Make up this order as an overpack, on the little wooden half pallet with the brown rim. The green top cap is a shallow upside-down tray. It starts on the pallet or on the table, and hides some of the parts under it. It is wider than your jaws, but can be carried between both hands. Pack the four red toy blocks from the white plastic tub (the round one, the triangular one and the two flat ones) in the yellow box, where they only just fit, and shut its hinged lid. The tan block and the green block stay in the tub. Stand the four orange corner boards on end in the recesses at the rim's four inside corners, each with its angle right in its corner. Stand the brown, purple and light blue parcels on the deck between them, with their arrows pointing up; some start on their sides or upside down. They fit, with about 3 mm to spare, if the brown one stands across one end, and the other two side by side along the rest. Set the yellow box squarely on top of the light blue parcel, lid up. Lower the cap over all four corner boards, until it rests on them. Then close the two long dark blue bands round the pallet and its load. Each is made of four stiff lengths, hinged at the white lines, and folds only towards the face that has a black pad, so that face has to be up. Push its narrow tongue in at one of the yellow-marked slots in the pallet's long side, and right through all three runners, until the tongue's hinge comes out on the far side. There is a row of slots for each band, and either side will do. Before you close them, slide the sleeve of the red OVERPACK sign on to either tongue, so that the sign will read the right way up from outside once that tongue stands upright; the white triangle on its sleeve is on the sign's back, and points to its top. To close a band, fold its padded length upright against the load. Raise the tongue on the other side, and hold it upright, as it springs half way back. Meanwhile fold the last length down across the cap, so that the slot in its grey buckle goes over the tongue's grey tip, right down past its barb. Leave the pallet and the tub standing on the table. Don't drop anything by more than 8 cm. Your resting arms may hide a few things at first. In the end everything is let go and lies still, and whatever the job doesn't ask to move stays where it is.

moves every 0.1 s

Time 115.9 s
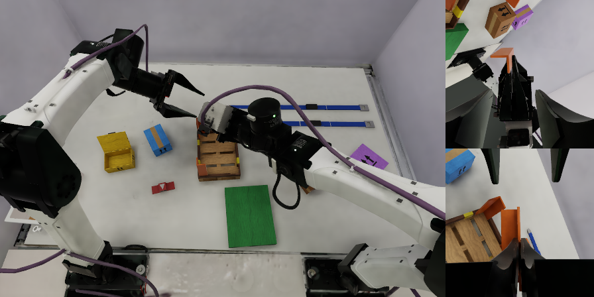C563 R496632337433538564536442573003 L480624341582557503539441571051

R501488503503501503498
R500492501
R500496501
hold
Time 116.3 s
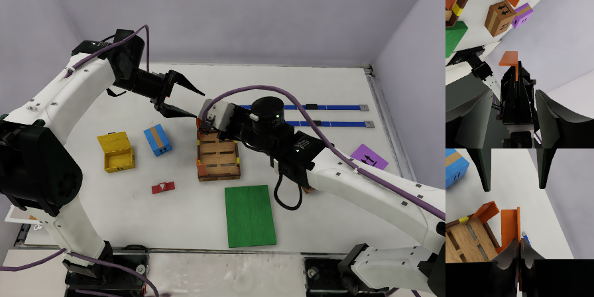C563 R496629338433535565538441571003 L480624341582557502538441571051

R500502500
R500502499
R499502499
R499502499
R500502499
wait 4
L507503502502499502500
L513505504504497502500
L517507506505496503500
L515510505504497503500
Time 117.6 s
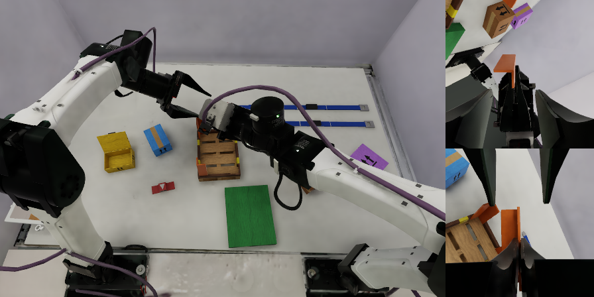C563 R496629338433535565538441571003 L484626341582557503539441570051

L509509504503497503500
L506506504502497502500
L504508502501497502500
L503509500500498502500
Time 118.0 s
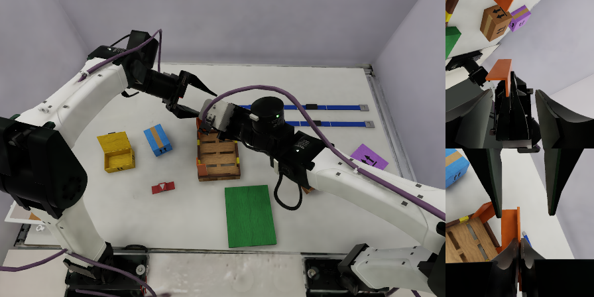C563 R496630338433535565538441571003 L487626342582557504538440570051

L503510498
L504509498499499503500
L503509497499499503500
L501508498
